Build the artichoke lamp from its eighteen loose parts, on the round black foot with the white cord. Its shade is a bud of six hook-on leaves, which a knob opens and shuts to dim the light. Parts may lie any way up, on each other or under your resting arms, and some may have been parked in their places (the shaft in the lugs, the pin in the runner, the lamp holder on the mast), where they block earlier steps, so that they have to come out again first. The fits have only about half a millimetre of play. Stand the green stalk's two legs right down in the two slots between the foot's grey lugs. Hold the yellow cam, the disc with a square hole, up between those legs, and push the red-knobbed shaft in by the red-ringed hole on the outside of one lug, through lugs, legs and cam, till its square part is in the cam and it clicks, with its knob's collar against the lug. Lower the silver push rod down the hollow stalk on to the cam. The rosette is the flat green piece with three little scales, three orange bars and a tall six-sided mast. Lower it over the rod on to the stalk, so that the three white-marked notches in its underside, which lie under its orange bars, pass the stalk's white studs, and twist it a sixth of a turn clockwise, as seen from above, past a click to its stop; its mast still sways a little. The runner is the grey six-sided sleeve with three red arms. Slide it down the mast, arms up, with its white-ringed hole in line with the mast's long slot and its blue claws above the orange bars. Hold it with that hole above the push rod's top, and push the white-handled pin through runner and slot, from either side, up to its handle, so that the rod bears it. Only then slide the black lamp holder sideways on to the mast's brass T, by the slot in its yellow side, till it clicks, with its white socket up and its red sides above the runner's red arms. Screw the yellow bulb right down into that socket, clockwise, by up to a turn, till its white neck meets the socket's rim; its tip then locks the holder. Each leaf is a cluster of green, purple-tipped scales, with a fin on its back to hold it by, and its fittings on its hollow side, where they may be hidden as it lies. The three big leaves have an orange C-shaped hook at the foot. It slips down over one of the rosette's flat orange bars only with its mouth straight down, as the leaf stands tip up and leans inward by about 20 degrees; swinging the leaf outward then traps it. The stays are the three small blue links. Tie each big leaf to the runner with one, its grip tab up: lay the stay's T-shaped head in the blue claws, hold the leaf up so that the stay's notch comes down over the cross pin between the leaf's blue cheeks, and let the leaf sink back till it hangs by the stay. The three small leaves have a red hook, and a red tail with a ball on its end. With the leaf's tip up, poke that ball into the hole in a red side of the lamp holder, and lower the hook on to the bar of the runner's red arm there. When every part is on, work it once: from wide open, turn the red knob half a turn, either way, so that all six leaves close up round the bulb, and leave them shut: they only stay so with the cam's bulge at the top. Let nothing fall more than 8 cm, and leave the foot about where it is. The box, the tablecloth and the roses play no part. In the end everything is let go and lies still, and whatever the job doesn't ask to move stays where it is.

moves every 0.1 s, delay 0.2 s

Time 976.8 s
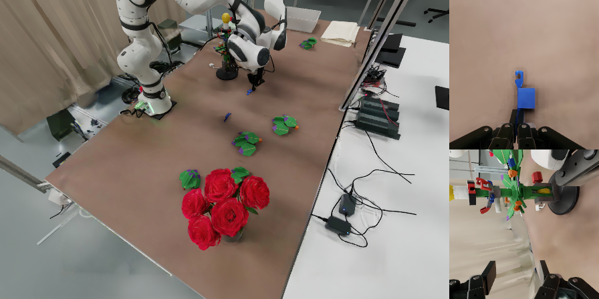C553 R502652521456543579519590461060e435557482 L548717532489599487432502573004e572611653

hold
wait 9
R501504500497497499500 L500492501
R502508499494495497500 L501485501
R506515497487489492500 L505477511504498502497
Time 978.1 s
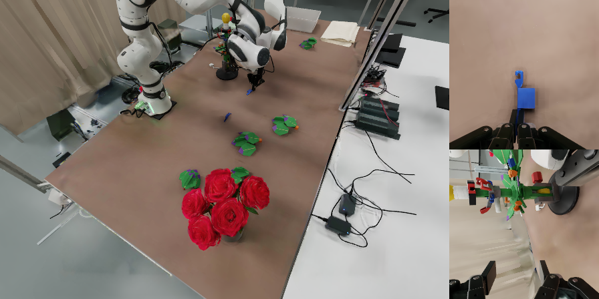C553 R502652521455544578519590460060e435557483 L547716532489599487431502573004e572611653

R511518496481484488500 L509471523509496504497
R522517495474477482500 L517472544516491509497
R532515495470473477500 L522475559521487513497
R545505498470470473500 L523474565522484518497
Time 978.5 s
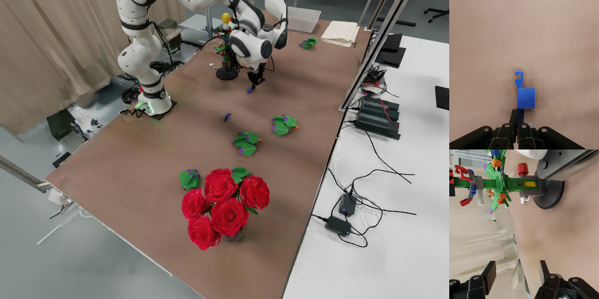C553 R504660518450565558538576448060e435556486 L549711537482598496427490567004e575609655

R554497500470469471500 L520472565521482521497
R563484505472469469500 L514463558518480523497
R570475511474469468500 L508455552515479524497
R571465520477470469500 L504443540511478526497
